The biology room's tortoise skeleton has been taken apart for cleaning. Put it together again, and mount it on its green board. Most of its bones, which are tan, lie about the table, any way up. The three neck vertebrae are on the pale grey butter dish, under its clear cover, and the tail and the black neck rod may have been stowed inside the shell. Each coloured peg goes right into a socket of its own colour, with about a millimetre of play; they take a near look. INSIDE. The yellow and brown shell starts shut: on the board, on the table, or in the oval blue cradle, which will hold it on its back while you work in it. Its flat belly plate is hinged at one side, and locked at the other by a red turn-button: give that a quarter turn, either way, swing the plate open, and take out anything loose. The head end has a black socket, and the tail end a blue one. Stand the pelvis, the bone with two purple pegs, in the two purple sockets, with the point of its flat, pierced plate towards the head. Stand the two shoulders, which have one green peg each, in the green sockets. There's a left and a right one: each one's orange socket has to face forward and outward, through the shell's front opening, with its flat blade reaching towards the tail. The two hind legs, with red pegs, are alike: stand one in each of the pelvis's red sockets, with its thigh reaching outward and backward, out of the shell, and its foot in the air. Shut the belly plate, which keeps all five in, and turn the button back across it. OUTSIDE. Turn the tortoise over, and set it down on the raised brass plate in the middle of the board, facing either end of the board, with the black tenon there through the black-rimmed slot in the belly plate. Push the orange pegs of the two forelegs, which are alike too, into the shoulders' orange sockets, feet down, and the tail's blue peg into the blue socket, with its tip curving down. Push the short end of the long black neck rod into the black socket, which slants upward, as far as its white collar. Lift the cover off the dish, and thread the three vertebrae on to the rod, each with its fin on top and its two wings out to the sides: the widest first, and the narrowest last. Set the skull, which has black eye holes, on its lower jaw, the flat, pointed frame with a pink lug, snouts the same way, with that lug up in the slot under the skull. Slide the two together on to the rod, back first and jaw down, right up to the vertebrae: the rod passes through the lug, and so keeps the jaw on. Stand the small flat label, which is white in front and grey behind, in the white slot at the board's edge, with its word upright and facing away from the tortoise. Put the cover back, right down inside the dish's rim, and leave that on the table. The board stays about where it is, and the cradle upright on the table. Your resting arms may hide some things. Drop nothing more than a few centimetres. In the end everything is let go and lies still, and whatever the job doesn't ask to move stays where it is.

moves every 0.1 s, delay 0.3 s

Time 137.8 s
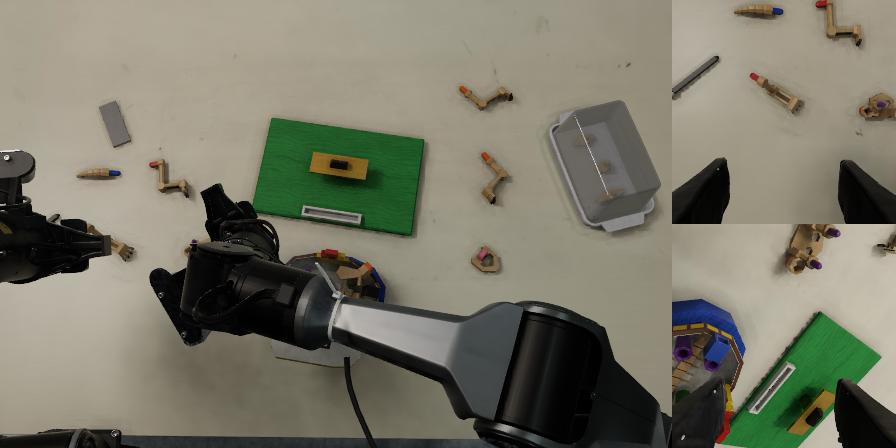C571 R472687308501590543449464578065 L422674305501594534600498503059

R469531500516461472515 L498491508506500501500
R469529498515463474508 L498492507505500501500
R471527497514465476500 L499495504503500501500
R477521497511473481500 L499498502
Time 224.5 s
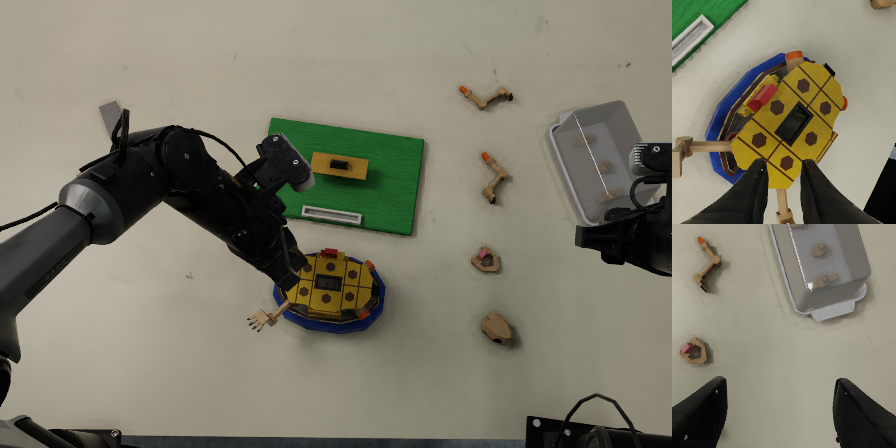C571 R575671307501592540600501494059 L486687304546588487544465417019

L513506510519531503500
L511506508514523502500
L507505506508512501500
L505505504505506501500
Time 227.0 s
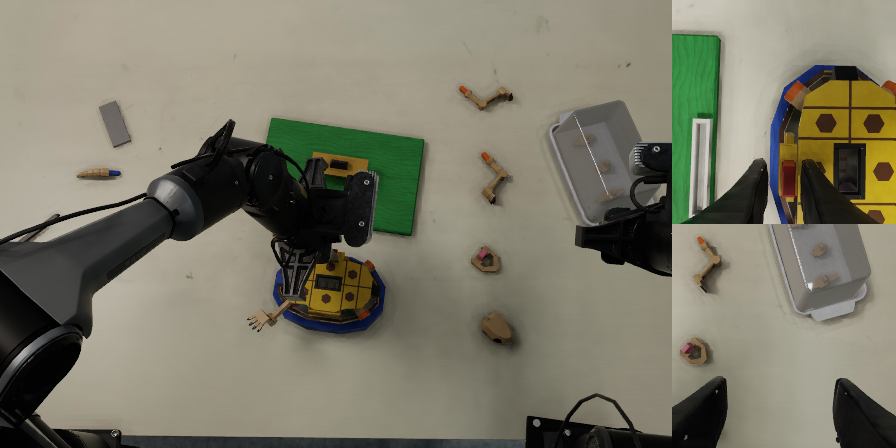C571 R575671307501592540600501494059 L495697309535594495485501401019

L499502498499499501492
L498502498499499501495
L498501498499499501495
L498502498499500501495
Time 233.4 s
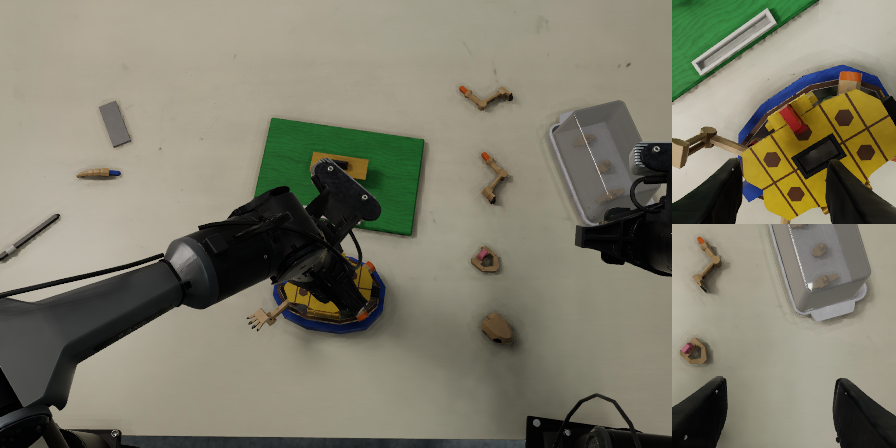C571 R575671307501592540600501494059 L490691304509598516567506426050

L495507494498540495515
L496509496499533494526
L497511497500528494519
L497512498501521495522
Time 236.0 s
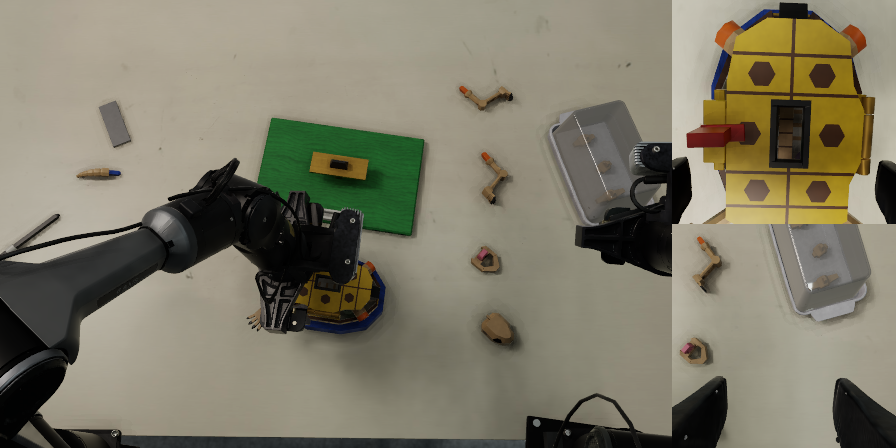C571 R575671307501592540600501494059 L488704301525597495485498401098

L503501498501501499477
L502500498500501500477
L502500498500502500487
L502499499501502500492
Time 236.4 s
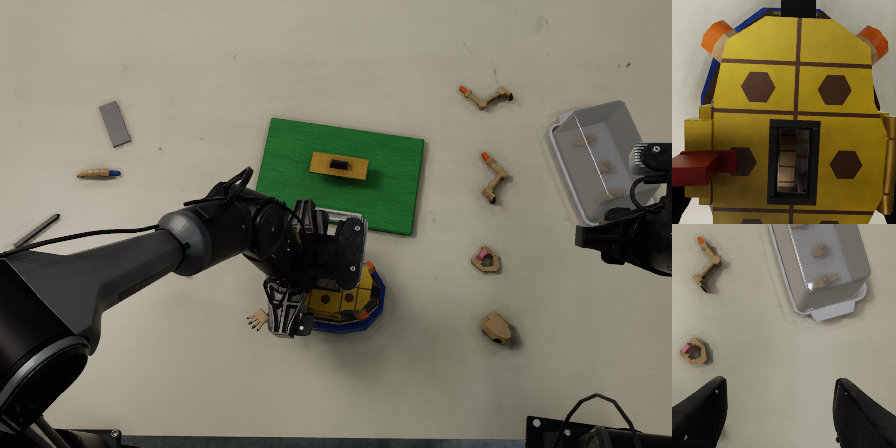C571 R575671307501592540600501494059 L490708301526597496486499401094

L502499499500502500492
L502499499500501500492
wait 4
R504500505502499497500 L501492499
R508500510504498494500 L500484500
R516497526510494486514 L498473504502499500490
R521496539515490479514 L495463509503497500490
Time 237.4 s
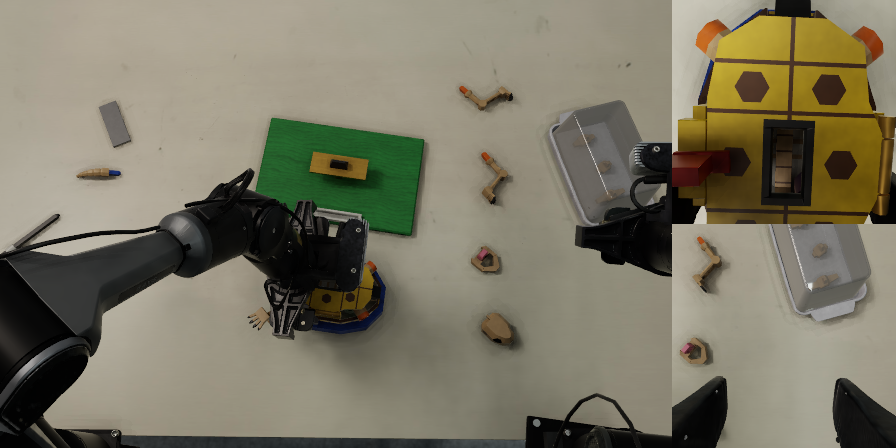C571 R575671307501592540600501494059 L490708301526597496485499401084

R517492551520483474507 L486464530512492500490
R511489556523478472500 L477471548520488500490
R494487556523472473500 L469478563527486500490
R480484554523468475500 L465480572531485498490
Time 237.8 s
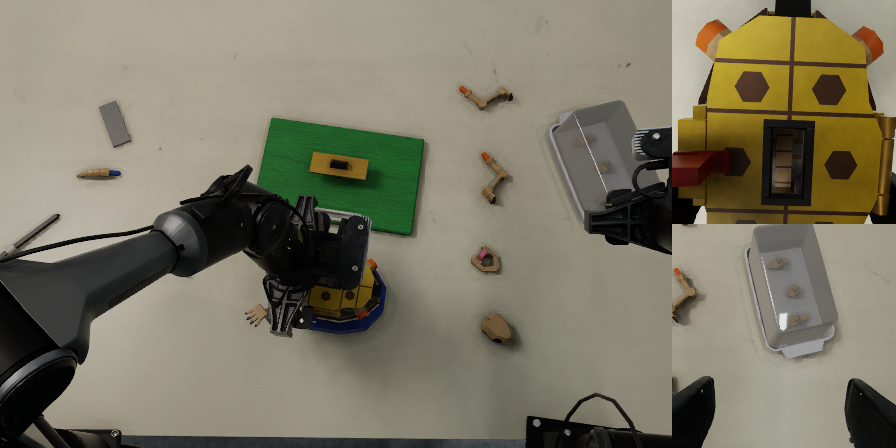C571 R580669316512585552599485501072 L489703301524597497483501401084

R457486548523467486514 L466479572533487496490
R440489542523467496514 L468476569535490494490
R428490531522466504508 L478471560533493488490
R423490522521466507500 L487467552532496482490
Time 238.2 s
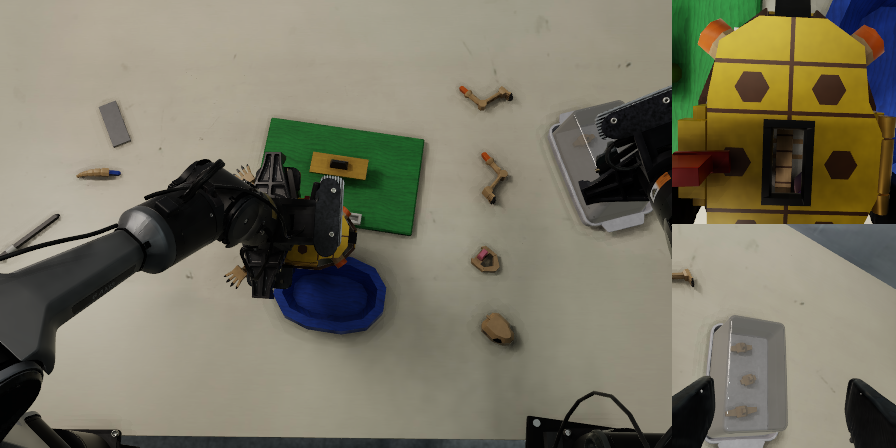C571 R579665334515564575587456521076 L481698318521595523494525403084

R418494506517461503500 L494462540530496478490
R442498498511472501500 L497467527521499481490
R443501490510471498500 L497464524520499479490
R439506479509467497513 L503463512518507477490
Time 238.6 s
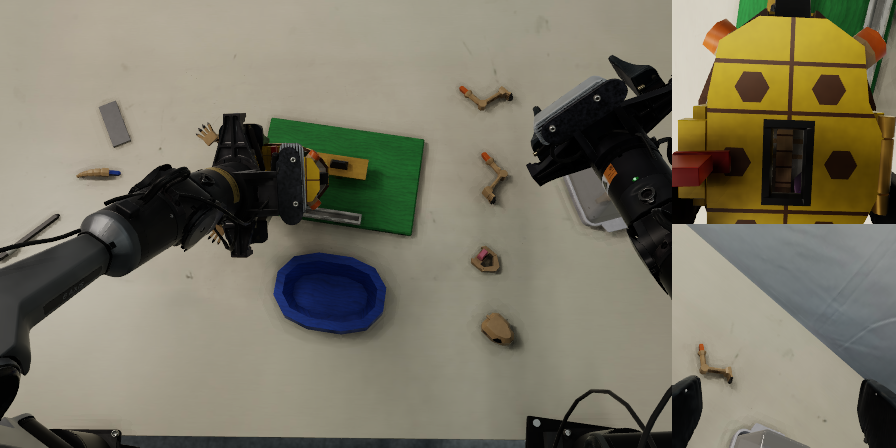C571 R562662345488546588578449537086 L474695333525583550502551414084

R430509469509460496513 L510460501519514474490
R428511456507457498507 L520463480513521474490
R432512447505457500500 L524467466508524474490
R440513439502459502500 L525473452500526476490
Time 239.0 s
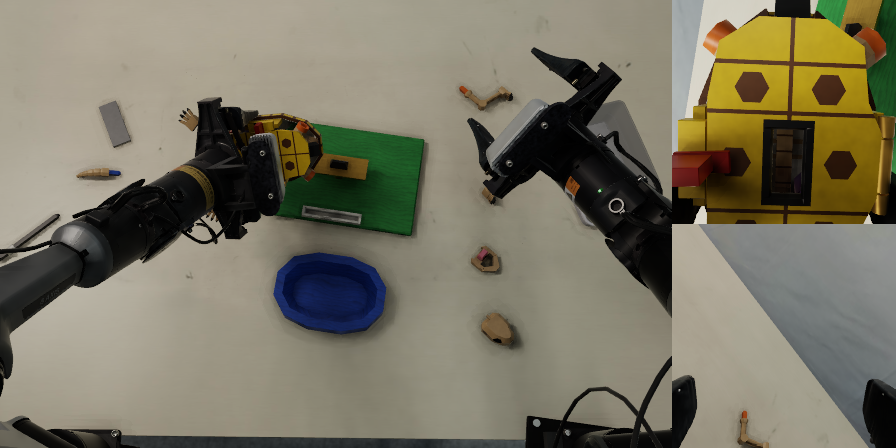C571 R542661345459534584563444554092 L472689340538566565512566426084

R446514433500459503500 L523478443495527477490
R456513431498461504500 L518481443491524480490
R464512430496463504500 L513483445490521483490
R465511445496472504500 L508485459491515487490
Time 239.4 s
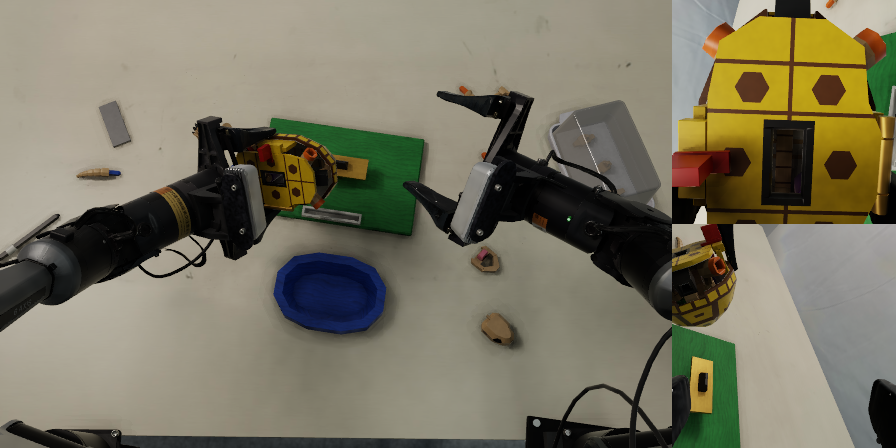C571 R518664328421529554528438573099 L480683329570547553510568427084

R464510461496480503500 L504486471493510490490
R469509480497490502500 L502487485496505492490
R475507493499496501500 L500488493499501494490
R485502500 L499488497500500495490
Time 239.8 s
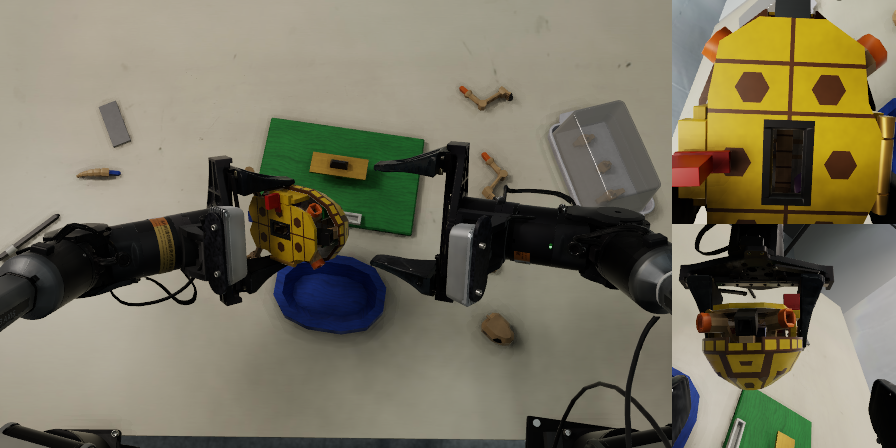C571 R506667311406526523503441580099 L484682314585542533502559420084

R493502503 L499488499500499495490
R498501502 L499488500500499495490
R499501501 L500488499500499495490
L500490499500499496490
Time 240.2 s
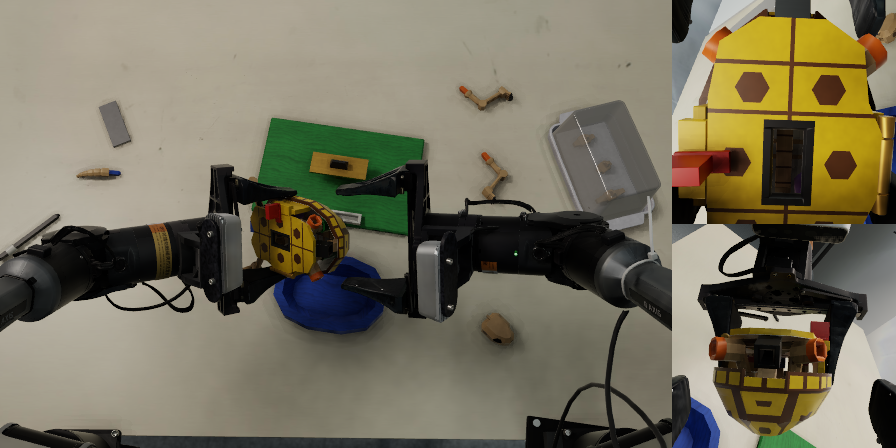C571 R497669305404525513496442581099 L484681310587541527499557418084

L500494500
L500497501
hold
hold
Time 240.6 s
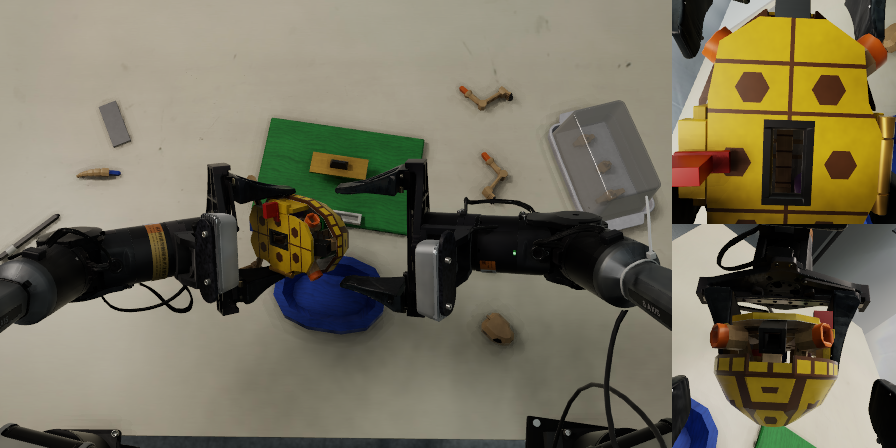C571 R497670305404525514496442581099 L484679310588538528501557418084

hold
hold
hold
R495503500500501501500
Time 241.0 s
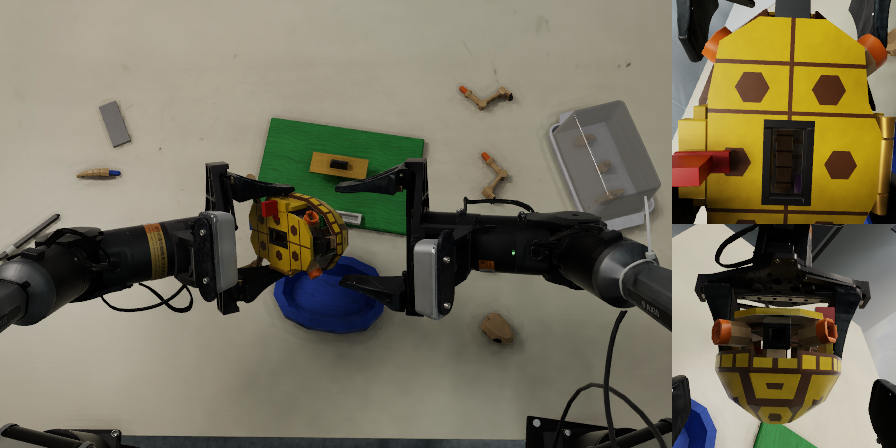C571 R497670306404525514497442581099 L484678310589537528503557418084

R490505501501502501500
R485507502
R482508503
R483508503
R484505504
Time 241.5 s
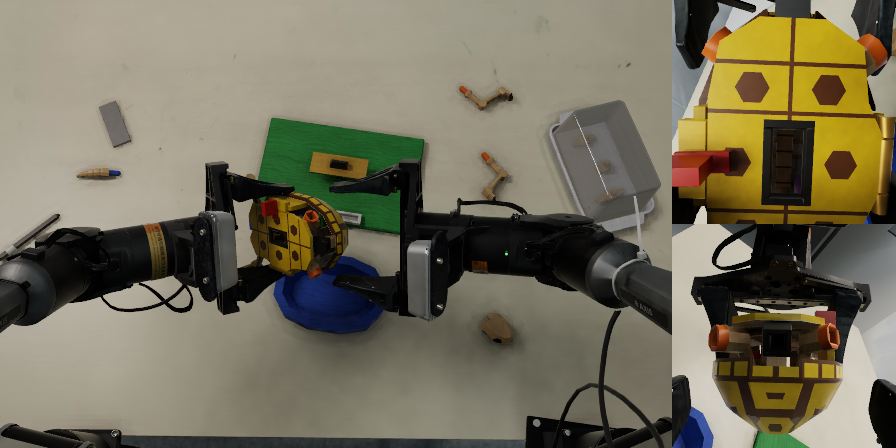C571 R495670306404524515498441581099 L484678310589537528503557418084

R490501504
R494500503
R498499502501501501477
R499499501501501501477
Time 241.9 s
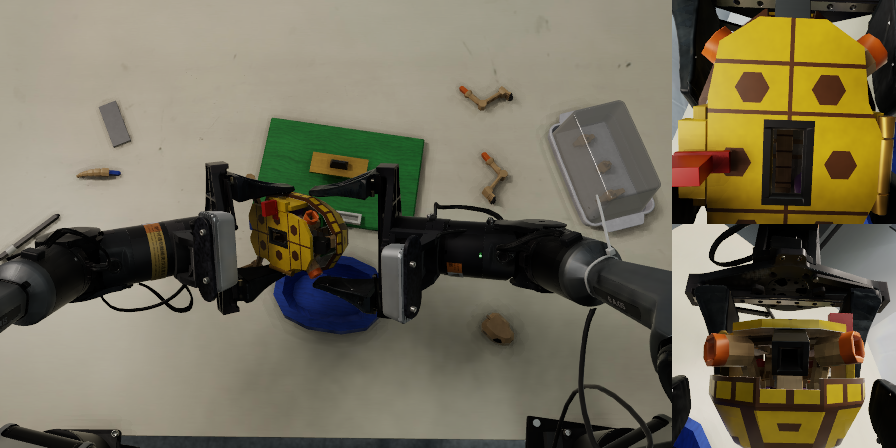C571 R490673306404525516498442581099 L484678310589537528503557418084

R499499501501500501488
R500500500500500500492
R500500500500500500492
R500500500500500500492
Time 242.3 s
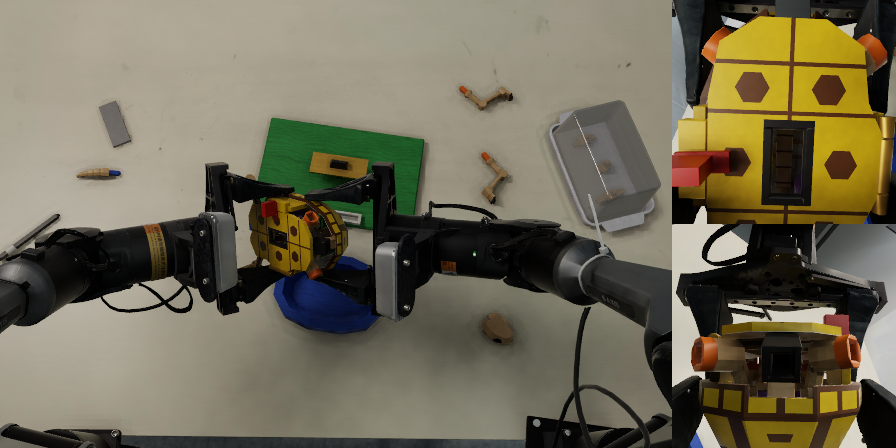C571 R488673307405525517499441581084 L484678310589537528502557418084

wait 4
L500500500500500500516
L500500500500500500516
L500500500500500500511
R499495498 L499502500
R499493498501499503490 L499503500
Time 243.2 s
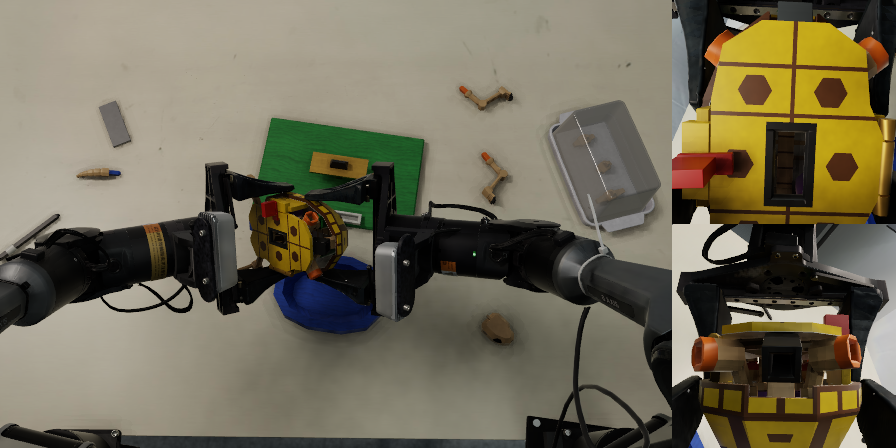C571 R489674307405526517499441581084 L484678310589536529503557418093

R499493498 L499503500
R499493498 L494501498
R499494499 L489499496
R500496500 L480495492
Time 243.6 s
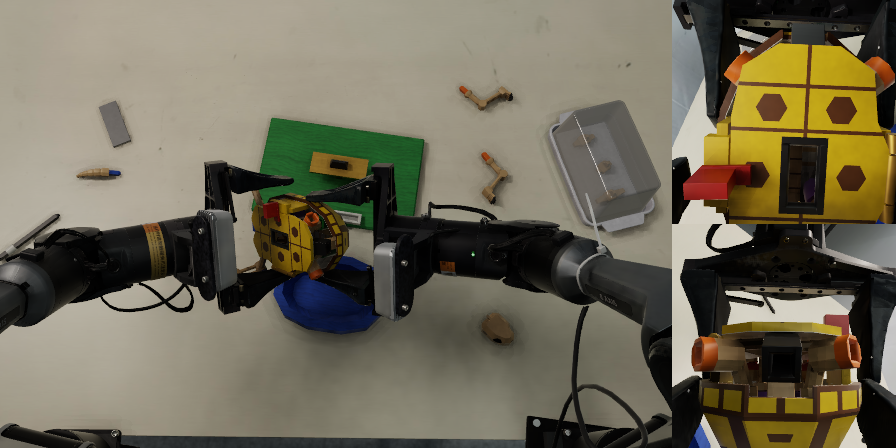C571 R489675307405527517498441581084 L485677310589535529504557418098

R500498500 L473492489
L475494488
L482496489
L491500491
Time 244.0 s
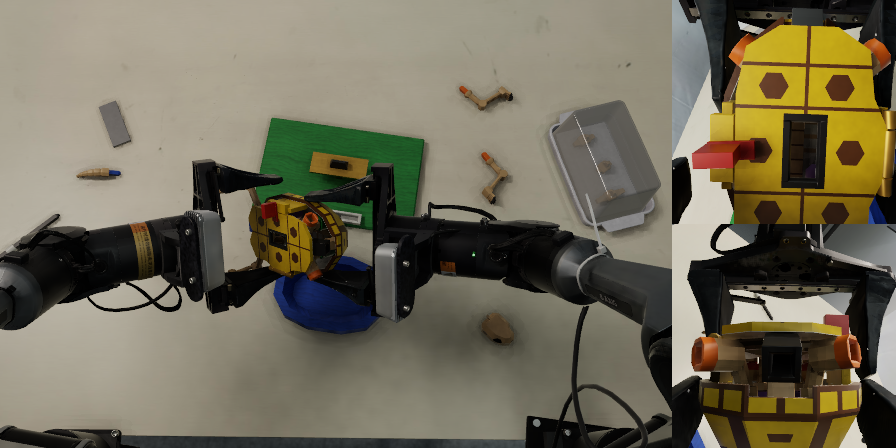C571 R488674307404525517499441581084 L480676310589536530504558419099

L496502493
L498503494
L499503495
L500503495
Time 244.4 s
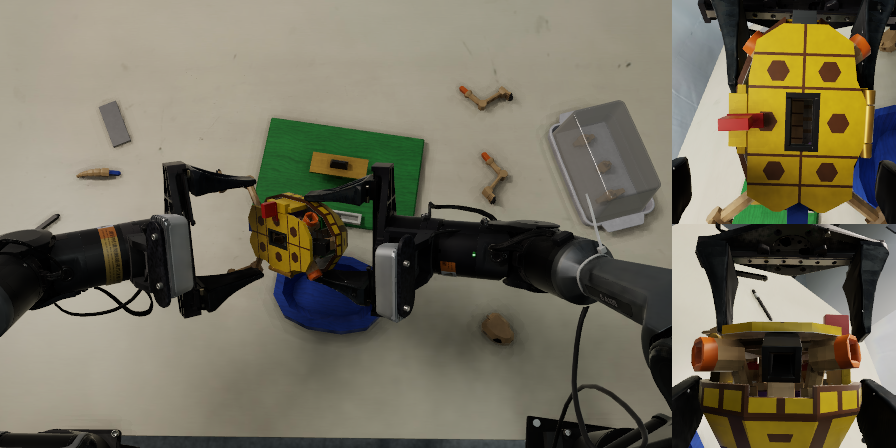C571 R488673307404524517499441581084 L475673309589536529503559419099

L500504495
L500503496
L500502498
hold
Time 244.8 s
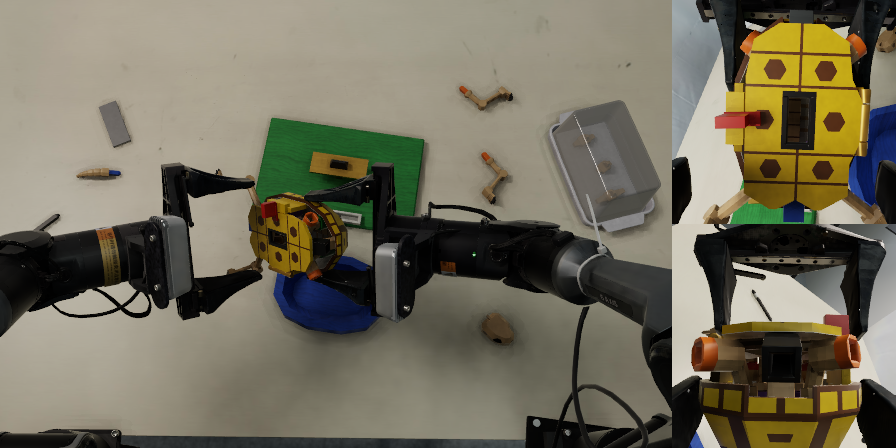C571 R488673307404524517499441581084 L474674308589536529503558419099

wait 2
R505497504502503498490
R509493508505506496490
R521487516509512493490
R531482523513518491490
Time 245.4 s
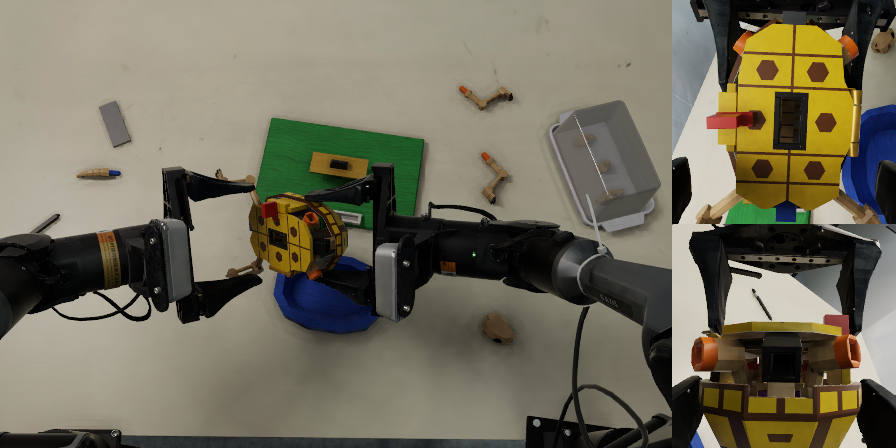C571 R489673307405525517499441581084 L474674307589536529503557418099

R541479530511525491490
R546478534508529492490
R545481535501530497490
R543484535495530502490
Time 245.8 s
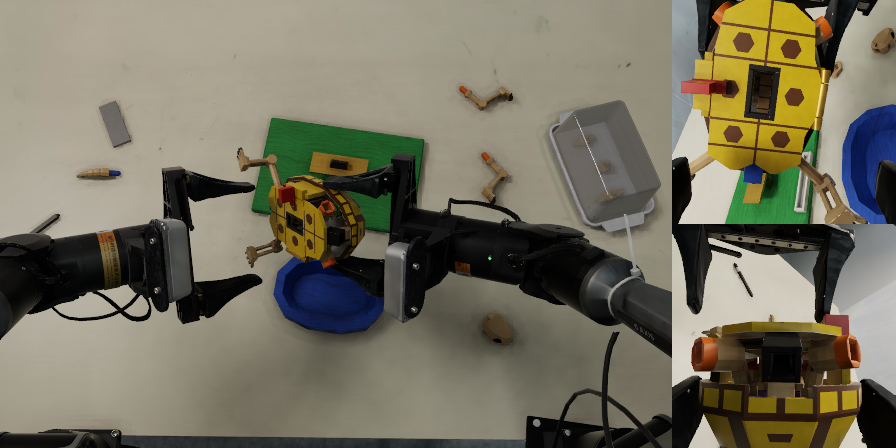C571 R495669311410529531503432573084 L474674307589536529503557418099

R535488533489528507490
R530491531485527512490
R524493529483525515490
R520492528482523517490
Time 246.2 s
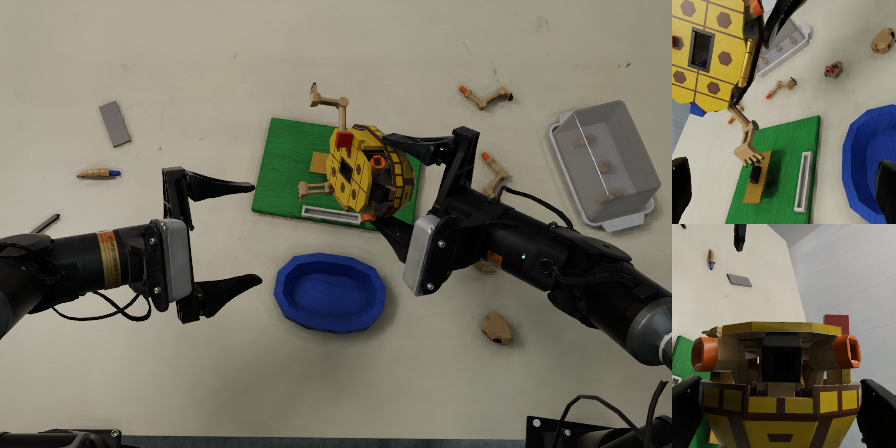C571 R508662321425532558522429567084 L474674307589536529503557418099

R517492526483522519490
R515493524483521520490
R515496522483521520490
R514498521482520520490
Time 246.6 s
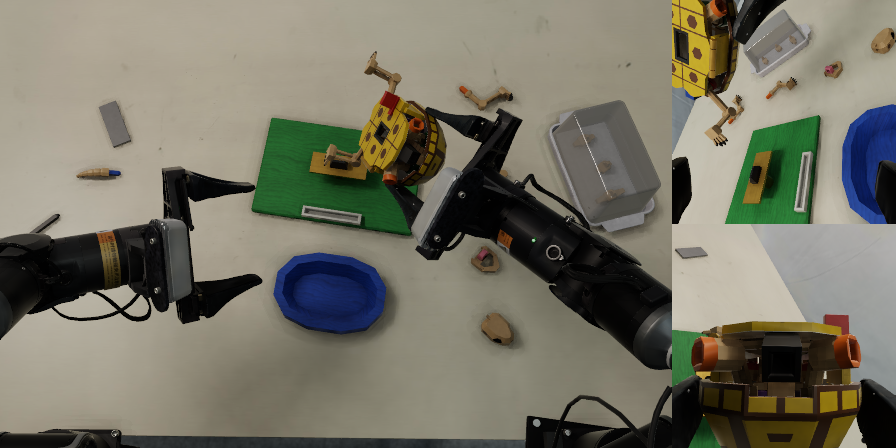C571 R516662329438535571549446569084 L474674307589536529503557418099

R512502519482519519490
R511504518481519519490
R511509517480519515490
R511513516478518512490
